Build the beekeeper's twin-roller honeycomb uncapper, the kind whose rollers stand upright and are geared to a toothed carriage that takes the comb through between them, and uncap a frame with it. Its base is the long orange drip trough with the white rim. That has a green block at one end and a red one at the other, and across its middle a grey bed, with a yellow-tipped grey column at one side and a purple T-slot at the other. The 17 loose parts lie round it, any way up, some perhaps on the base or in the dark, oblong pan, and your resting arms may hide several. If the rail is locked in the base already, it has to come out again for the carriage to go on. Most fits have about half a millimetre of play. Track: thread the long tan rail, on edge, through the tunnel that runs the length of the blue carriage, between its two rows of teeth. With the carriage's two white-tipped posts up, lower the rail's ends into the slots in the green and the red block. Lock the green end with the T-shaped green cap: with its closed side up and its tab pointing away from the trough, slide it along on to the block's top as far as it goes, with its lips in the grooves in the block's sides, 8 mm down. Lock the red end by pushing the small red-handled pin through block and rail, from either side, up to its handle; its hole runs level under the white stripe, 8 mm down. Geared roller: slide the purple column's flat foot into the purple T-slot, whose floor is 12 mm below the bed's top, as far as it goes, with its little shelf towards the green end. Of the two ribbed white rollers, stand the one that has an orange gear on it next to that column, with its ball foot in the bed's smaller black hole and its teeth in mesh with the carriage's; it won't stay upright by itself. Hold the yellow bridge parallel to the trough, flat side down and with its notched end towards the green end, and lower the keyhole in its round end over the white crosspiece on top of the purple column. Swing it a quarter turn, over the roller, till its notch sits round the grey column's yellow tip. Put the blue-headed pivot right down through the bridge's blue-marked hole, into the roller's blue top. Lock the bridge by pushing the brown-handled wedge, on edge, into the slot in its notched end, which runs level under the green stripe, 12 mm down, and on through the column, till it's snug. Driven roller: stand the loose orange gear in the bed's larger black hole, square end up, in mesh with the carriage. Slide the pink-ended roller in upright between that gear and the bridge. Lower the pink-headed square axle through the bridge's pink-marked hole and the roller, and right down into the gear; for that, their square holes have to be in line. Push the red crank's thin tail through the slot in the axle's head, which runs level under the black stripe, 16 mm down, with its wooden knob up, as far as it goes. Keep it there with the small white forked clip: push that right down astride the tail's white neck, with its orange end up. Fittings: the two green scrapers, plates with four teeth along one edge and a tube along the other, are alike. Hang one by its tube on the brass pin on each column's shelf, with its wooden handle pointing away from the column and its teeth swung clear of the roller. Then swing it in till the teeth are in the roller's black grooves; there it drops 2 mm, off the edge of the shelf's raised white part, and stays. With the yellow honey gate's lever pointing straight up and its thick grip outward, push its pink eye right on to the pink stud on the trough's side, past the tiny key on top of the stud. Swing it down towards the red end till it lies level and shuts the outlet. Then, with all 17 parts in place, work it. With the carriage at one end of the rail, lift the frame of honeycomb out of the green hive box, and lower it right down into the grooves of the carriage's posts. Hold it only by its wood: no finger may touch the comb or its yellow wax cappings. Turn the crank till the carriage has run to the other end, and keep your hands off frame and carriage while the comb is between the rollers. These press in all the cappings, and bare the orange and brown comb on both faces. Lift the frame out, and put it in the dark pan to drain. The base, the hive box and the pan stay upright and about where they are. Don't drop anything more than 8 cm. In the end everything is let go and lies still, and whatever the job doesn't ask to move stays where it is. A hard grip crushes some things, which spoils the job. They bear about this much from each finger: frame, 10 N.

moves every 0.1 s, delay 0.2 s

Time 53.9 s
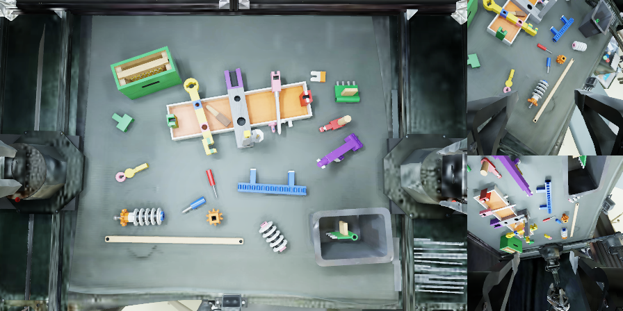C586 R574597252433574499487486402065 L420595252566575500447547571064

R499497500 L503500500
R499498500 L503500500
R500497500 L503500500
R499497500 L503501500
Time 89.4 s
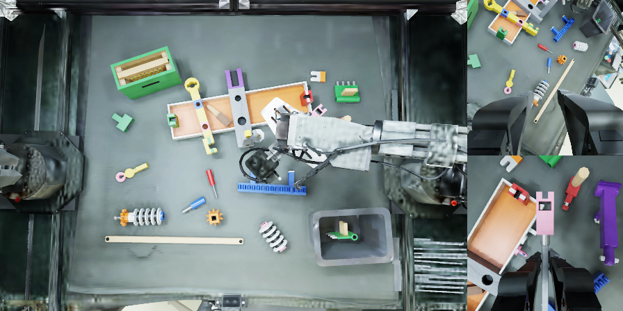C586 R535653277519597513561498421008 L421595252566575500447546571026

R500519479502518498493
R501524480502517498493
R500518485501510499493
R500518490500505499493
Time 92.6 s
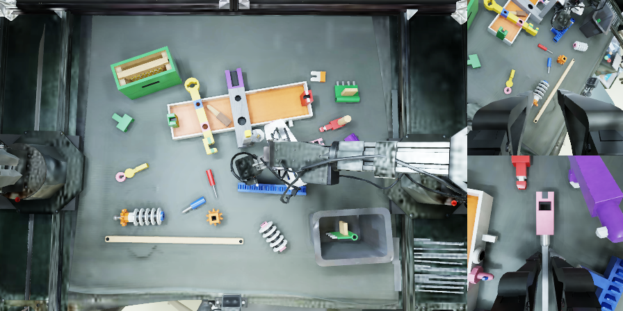C586 R537672268527596508533499406008 L421595252566575500447546571026

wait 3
R499501500
R499503500
R499504500
R500506500
R501507500
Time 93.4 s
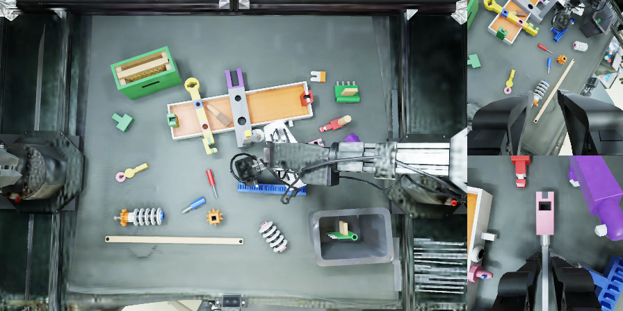C586 R536672268526596508534499406008 L421595252566575500447546571026

R502507500
R500500500
R500500500500500500493
R500499500
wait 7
R499499500500500500515
R499499500500500500515
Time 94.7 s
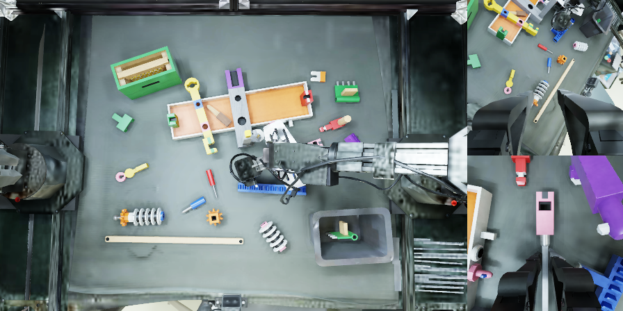C586 R536673268526596508534499406008 L421595252566575500447546571026

R499499500500500500511
hold
hold
hold
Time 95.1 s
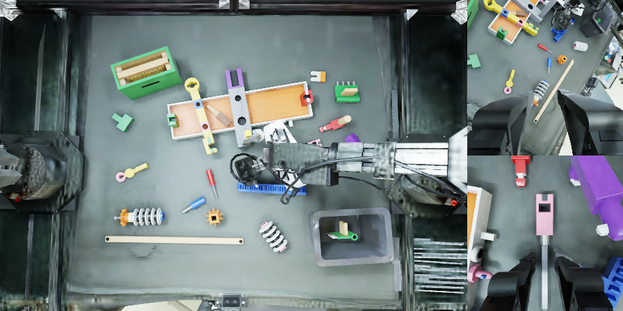C586 R536673268526596508534499406021 L421595252566575500447546571026

hold
R494484499
R491469497
R489452496501503502500
R488442496502506502500
R494447497503513502500
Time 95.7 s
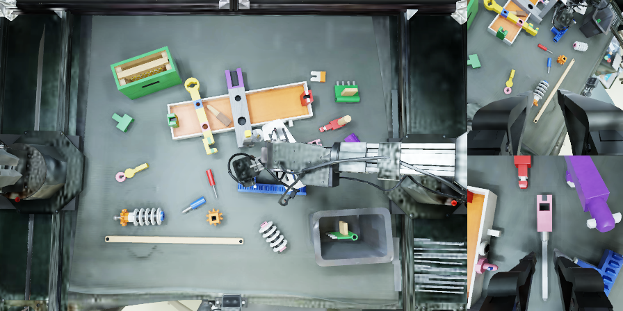C586 R535664267526596508533499406021 L421595252566575500447546571026

R500455499504518502500
R504465500505520502500
R506472501505520502500
R506477502505520502500
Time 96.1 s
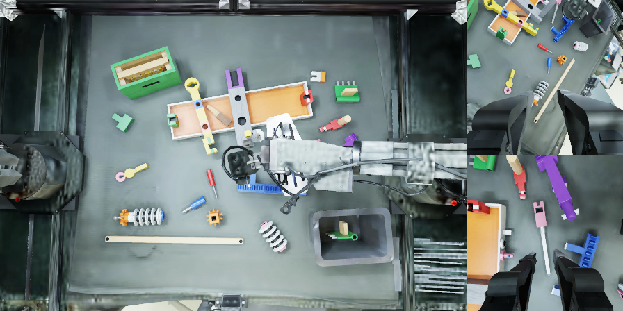C586 R535648265527596508514504401021 L421595252566575500447546571026

R506479502505521502500
R506481503505521502500
R507483503505521502500
R507485504505521502506
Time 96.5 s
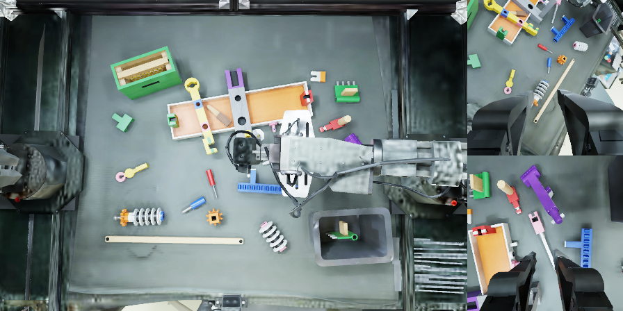C586 R538641264528596507489510401021 L421595252566575500447546571026

R508487505505521502506
R508488505505522502505
R509490504505522501500
R510492504505521501500
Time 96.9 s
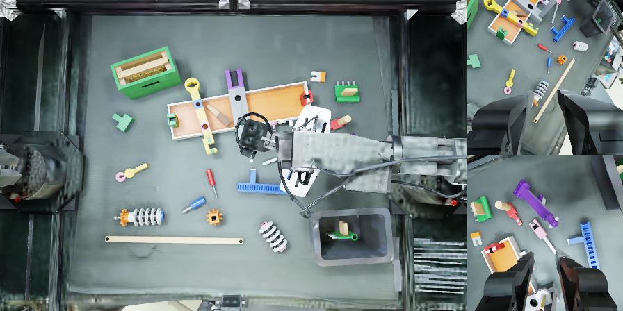C586 R541636263527596506464516408027 L421595252566575500447546571026

R511494504505521500500
R511495505506522500505
R512496505506522500505
R512497504505521500500
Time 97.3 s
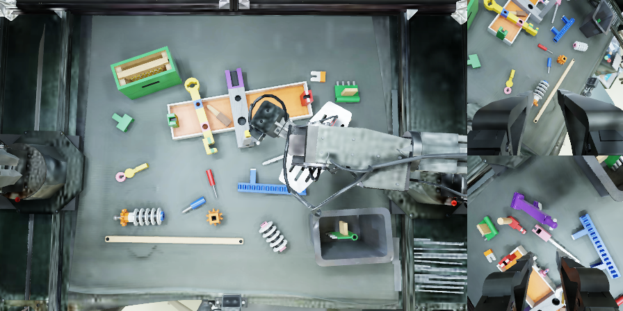C586 R544633262526596505441520422030 L421595252566575500447546571026

R511497505505521500500
R511498505506521500500
R512499505506522499500
R512500504506522499505
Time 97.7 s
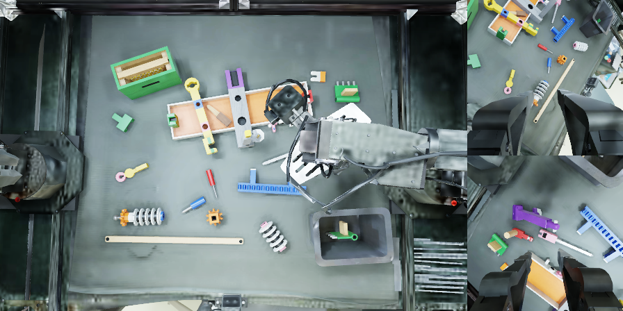C586 R547631262526596504423524441032 L421595252566575500447546571026

R511501504506521499505
R511501505505521499505
R511502505505521499500
R511503505506522499500
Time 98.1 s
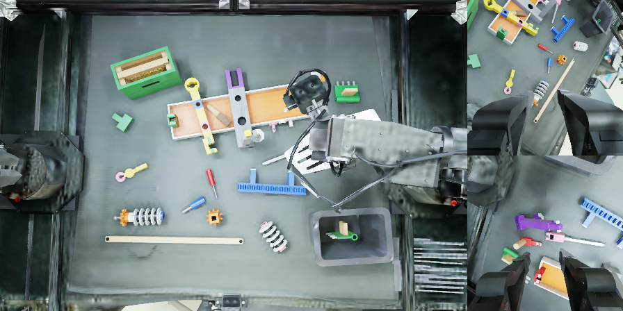C586 R549631261527596504410526464038 L421595252566575500447546571026

R511504505506522499500
R511504505506521499500
R511505505506521499500
R510506505506521499505
